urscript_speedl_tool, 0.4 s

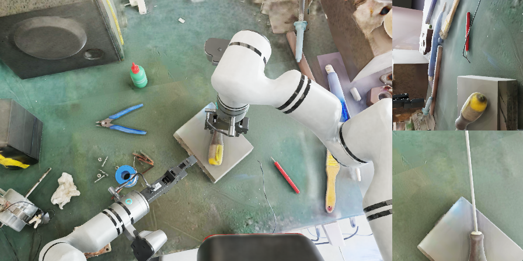R 64 767 226, 0 100 0, 99 0 -11, 51. L -25 829 152, 67 45 59, -34 89 -29, 63. Camera 912, 0 96 28, 100 0 0

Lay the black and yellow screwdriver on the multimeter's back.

speedl(in_tool([-0.001, -0.002, -0.004, 0.00, 0.00, -0.01]), a=5) # right
rq_move(53) # right
speedl(in_tool([0.000, 0.000, 0.000, 0.00, 0.00, 0.00]), a=5) # left
rq_move(0) # left
